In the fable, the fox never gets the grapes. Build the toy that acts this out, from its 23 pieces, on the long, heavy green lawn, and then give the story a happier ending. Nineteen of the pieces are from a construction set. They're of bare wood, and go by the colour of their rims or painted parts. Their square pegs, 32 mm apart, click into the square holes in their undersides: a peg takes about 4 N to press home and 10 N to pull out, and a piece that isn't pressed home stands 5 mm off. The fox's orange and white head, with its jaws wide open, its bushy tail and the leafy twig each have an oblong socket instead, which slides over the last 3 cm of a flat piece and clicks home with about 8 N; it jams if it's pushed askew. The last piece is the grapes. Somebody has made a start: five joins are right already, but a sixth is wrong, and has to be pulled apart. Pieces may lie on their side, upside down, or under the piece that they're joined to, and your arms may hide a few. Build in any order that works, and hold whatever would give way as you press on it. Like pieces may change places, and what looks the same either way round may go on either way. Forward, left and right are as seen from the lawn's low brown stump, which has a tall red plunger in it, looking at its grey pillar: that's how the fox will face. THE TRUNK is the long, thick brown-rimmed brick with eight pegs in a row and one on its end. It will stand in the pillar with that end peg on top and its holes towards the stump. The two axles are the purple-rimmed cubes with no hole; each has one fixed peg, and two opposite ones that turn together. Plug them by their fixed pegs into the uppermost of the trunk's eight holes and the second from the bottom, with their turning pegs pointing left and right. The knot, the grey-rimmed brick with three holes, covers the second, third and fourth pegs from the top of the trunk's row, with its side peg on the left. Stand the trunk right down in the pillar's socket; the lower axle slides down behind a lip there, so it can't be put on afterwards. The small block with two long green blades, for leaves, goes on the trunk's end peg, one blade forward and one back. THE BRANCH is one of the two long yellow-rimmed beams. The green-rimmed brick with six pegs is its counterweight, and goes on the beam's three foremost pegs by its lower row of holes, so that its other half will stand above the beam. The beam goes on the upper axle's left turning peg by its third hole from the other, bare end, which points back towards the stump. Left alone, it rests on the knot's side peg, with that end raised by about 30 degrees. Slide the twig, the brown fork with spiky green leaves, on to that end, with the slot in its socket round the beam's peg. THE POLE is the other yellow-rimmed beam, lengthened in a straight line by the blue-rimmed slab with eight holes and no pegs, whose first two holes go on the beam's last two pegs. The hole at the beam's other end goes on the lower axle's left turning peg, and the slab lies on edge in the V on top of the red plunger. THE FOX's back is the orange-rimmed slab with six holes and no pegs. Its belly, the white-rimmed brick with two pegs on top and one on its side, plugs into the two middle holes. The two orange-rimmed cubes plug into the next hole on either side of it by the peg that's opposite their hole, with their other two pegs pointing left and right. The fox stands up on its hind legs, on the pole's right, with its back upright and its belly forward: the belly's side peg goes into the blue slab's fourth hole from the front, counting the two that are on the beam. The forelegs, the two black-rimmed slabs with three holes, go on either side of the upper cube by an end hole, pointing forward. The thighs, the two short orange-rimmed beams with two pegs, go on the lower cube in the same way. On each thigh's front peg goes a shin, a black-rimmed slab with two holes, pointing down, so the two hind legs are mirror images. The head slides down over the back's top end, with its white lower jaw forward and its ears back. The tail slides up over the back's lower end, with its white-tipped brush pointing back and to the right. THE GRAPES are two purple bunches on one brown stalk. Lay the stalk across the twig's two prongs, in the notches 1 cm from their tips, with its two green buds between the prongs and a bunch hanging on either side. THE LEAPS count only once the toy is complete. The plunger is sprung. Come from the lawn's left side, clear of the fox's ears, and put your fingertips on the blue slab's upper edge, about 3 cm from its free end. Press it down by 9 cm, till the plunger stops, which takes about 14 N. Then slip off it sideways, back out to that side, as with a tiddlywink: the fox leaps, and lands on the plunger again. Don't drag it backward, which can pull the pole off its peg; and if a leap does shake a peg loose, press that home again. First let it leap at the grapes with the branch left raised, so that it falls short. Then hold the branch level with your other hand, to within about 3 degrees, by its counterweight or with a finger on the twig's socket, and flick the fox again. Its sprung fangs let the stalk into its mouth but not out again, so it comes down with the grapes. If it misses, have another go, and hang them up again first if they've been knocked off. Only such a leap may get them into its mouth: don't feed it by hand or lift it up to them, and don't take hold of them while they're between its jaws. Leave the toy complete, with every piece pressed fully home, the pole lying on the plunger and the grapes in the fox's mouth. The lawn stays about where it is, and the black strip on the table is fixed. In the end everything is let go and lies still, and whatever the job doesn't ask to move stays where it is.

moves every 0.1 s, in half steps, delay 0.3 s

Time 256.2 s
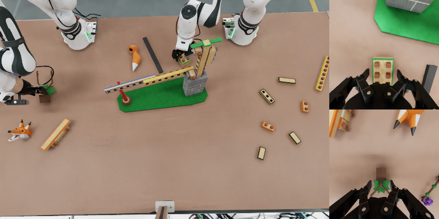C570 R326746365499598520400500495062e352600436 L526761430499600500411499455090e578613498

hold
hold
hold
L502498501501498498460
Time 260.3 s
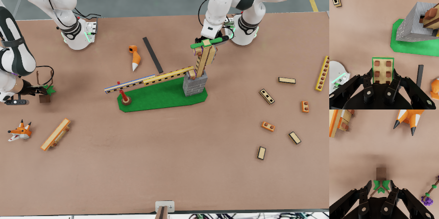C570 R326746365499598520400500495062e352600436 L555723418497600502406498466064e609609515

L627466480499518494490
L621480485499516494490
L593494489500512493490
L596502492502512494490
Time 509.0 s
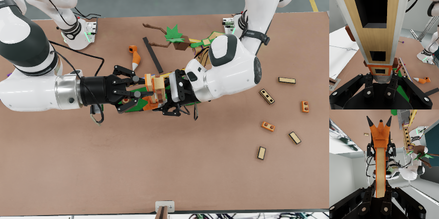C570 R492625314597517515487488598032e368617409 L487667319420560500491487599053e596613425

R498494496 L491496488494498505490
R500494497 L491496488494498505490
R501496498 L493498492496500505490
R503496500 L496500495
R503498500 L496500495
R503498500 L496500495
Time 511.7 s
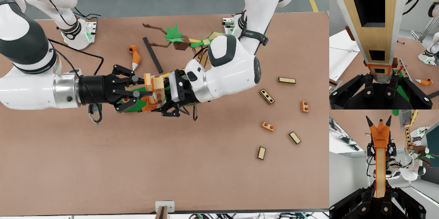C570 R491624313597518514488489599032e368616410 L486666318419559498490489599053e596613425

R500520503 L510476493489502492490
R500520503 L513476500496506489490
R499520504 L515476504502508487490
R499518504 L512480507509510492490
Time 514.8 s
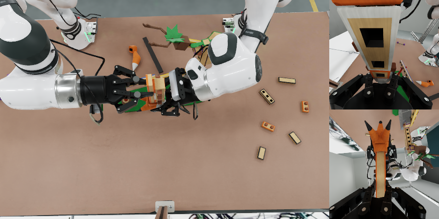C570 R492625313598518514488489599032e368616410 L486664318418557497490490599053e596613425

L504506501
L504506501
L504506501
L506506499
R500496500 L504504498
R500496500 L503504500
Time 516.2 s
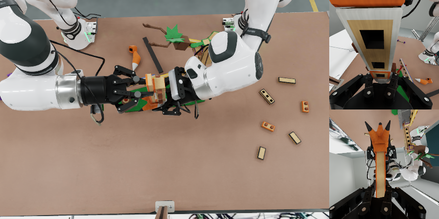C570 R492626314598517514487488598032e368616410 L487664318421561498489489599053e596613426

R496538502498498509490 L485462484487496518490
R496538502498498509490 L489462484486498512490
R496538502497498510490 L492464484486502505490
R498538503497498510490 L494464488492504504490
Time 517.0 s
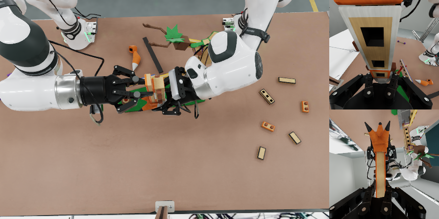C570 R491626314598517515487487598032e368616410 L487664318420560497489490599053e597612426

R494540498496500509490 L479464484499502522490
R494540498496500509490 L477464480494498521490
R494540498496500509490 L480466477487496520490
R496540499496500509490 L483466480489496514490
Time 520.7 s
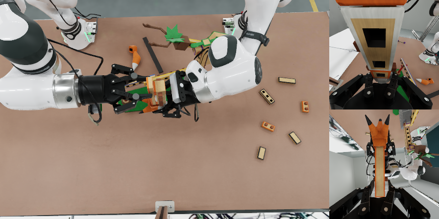C570 R491624313598517514487490599047e368616410 L487667317420560498490490599053e596614425

R502516501 L494478505
R502516501 L498486506
R502516501 L501492506
R490510500 L501496506
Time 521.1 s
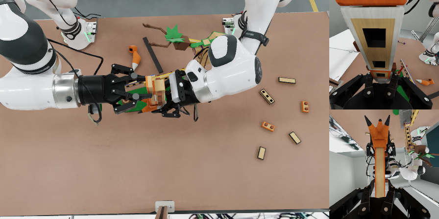C570 R491624313598517514487490599047e368616410 L486665317419559497490490599053e596614425

R477502498 L501498506
R464494495 L501498506
R455490497 L501498506
R454488495 L502500504
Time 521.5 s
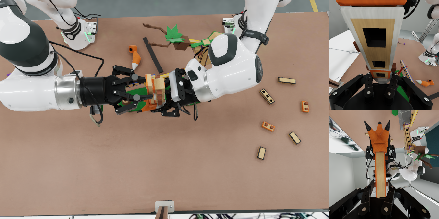C570 R491626313597517515487488598047e368617409 L486664317419558497490491599053e596614425

R460488500 L502500504
R468486503 L502500504
R471486506 L502500504
R472486507 L502500504
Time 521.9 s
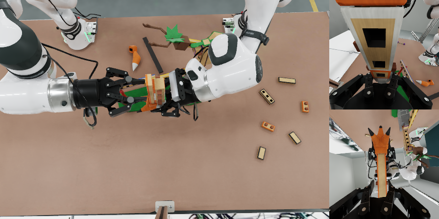C570 R487626312597517515487488598047e366617409 L486664317419558497490491599053e596614425

R472488507 L502502504
R472490507 L502502504
R477492508 L502502504
R481492508 L502502504
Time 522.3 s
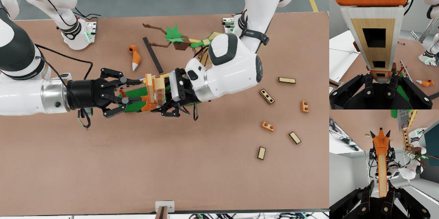C570 R484625311597517515486488598047e365617409 L486663317419558497490491599053e596614425

R486494509 L502502504
R488494509 L502502504
R488494509 L502502504
R488494509 L502502504
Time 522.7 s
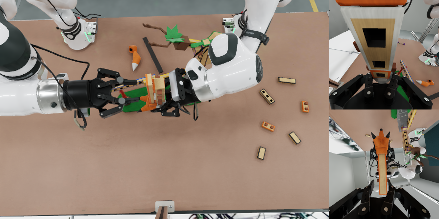C570 R482624311597517515486488598047e364616410 L486663317418558497490491599053e596614425

R488494509 L502502504
R488494509 L503502502
R488494509 L503502502
R492496507 L503502502
R495500504 L503502502
L503502502
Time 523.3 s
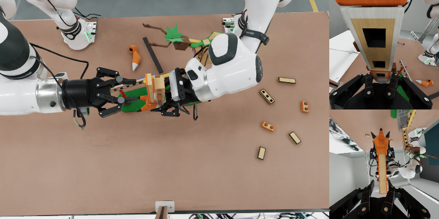C570 R481624311598516515487487598047e364616410 L486663317418558498490490599053e596613425

hold
hold
hold
hold
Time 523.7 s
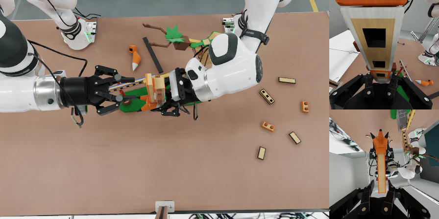C570 R480624312597517515487488598047e363614412 L486664318419558498490490599053e596613425

hold
hold
hold
R500496500491500498511
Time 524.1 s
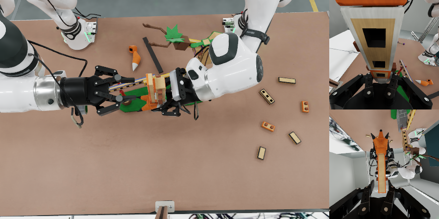C570 R480624312597517515487488598047e363614412 L487664318419558498490490599053e597613425

R500494500485498496511
R500490500476496495510
R499488502469494494500
R499484502462492491500
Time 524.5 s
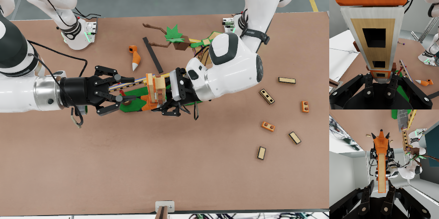C570 R480623312598517515487490599053e363614412 L486664318419558498490490599053e597613425

R500478503456490489500
R500474503452488487500
R499472502451488486500
R500472500449488485500
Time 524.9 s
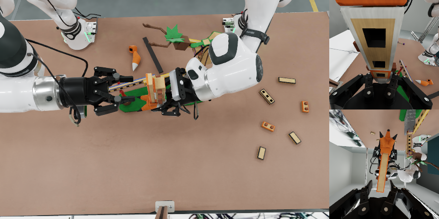C570 R480623312598516515484508598058e363614412 L486664318419558498490490599053e597613425

R500472497448490483500
R500474497449490482500
R500476497449490482500
R499482494449490482500
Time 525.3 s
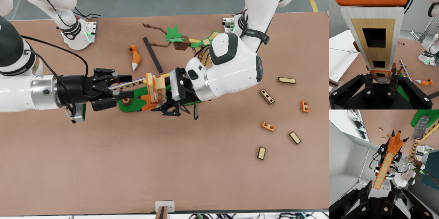C570 R480621313598516516480534592058e363614412 L486664318419558498490490599053e597613425

R499486494449490482500
R499494494450490480500
R499498494450490480500
R499504494452492481500
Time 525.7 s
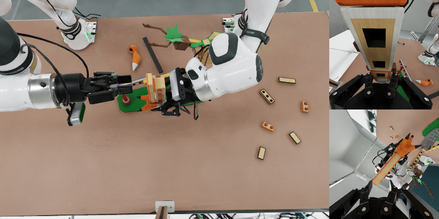C570 R479619313598514516479560577058e362614412 L486664318419558498490490599053e597613425

R501506496452492481500
R500508497450494480500
R501508498450494480500
R498508499450496480500
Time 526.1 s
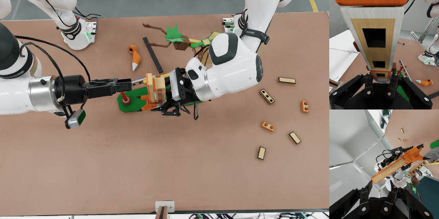C570 R479619313598511516481578560058e361615411 L486664318419558498490490599053e597613425

R500508497449496482500
R500508497449498482500
R500508497450498483500
R501508496452500481500
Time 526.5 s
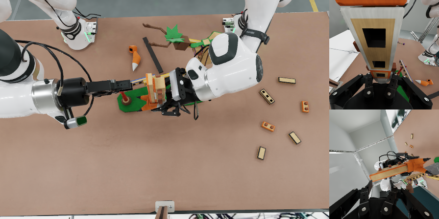C570 R479621313598507517488594533058e360616410 L486664318419558498490490599053e597613425

R501508496450500480500
R502508494449502482500
R500508493449502482500
R502506491449504482500
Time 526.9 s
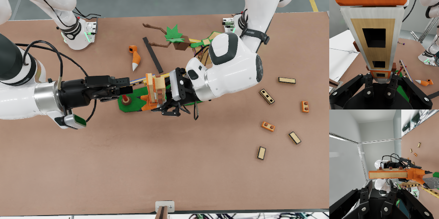C570 R478623313598504517495600506058e358616410 L486664318419558498490490599053e597613425

R502506491450504483500
R502506491450506483500
R502506491450506483500
R502508491449506482500
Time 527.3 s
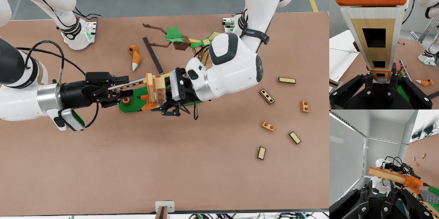C570 R478625314599501516503597478058e357616410 L486664318419558498490490599053e597613425

R503510492449506482500
R502516491449508482500
R503520490450508483500
R502526491450510483500
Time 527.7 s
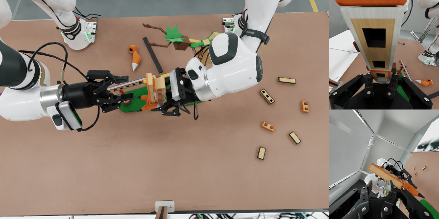C570 R477627314599498515509587452058e356616410 L486664318419558498490490599053e597613425

R502528491450510483500
R503530492450510483500
R503530492450510483500
R502530491450510483500
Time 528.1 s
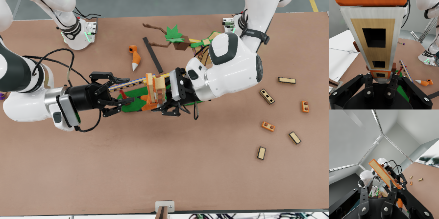C570 R477631314599494513513570430058e354617409 L486664318419558498490490599053e597613425

R502530491449510485500
R502530491449512485500e491514486
R503528492450512483500e492514487
R509526494455512487500
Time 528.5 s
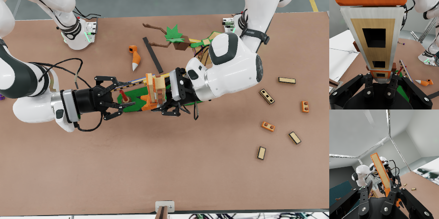C570 R477637315599490511514547413058e352618408 L486664318419558498490490599053e597613425

R516524495461510489500
R516512495473508492500
R522504491484504495500
R526496492492504497500
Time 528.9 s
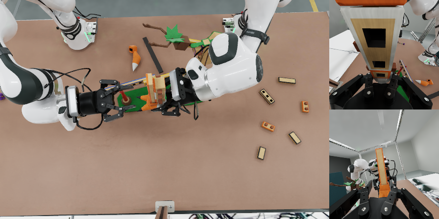C570 R477643315599486509512522403058e351619407 L486664318419558498490490599053e597613425

R532492491
R536490492
R536490492497502498500
R534490491
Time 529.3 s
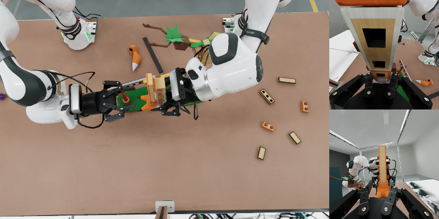C570 R477645315598485508510512401058e351620407 L486664318419558498490490599053e597613425

R527490488
R522488484
R518486483
R516486482
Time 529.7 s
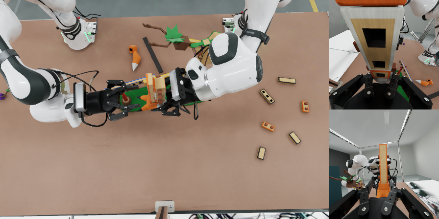C570 R480645317599485508510511401058e352619406 L486664318419558498490490599053e597613425

R516486482
R516486482
R516486482
R515488484
R511492488
R505498494
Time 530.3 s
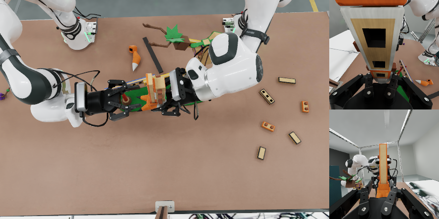C570 R481645316599485508509511401058e353620406 L486664318419558498490490599053e597613425

hold
hold
hold
hold
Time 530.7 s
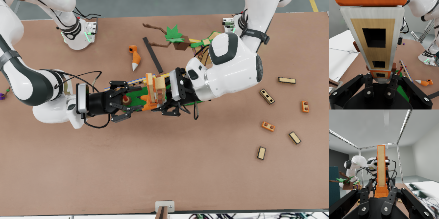C570 R483644315598484507509511401058e353621405 L486664318419558498490490599053e597613425

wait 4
R512500501
R520498503
R520498503
R525498504500498503500
R524498501
R524498501
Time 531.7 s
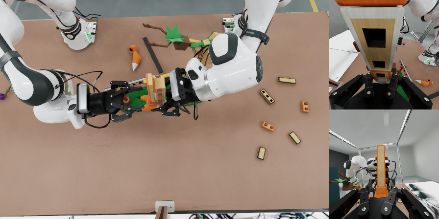C570 R484643315598483507509511401058e353622404 L486664318419558498490490599053e596613425

R522498501
R516500499
R514502501
R516502499
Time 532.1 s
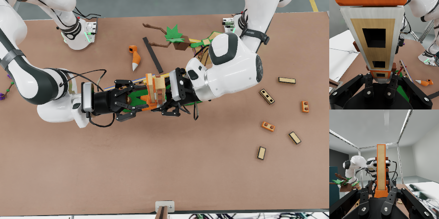C570 R487642315598484507509510401058e355622404 L486664318419558498490490599053e596613425

R514502501
R512502501
R507502500
R504502501
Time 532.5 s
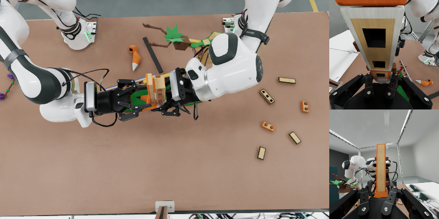C570 R490642315598484507509510401058e356622403 L486664318419558498490490599053e596613425

R503504500
R503504500
R503504500
R503504500
R502504501
R502504501
R502504501
R500504500
